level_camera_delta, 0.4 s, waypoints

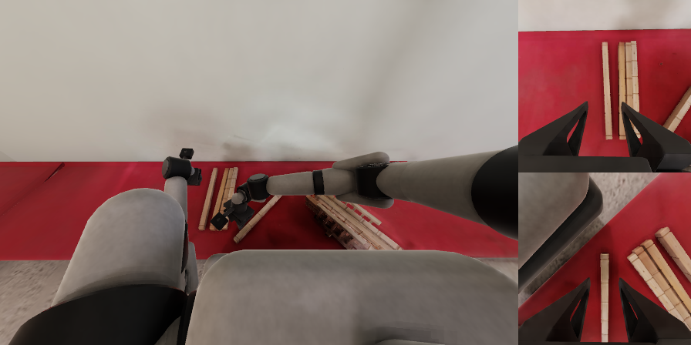R -85 578 285, -16 97 -19, -76 0 65, 45. L -281 506 456, 1 82 58, 100 0 -3, 53. Base. Camera 717, 0 72 70, 100 0 0

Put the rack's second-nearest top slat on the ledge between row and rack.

done
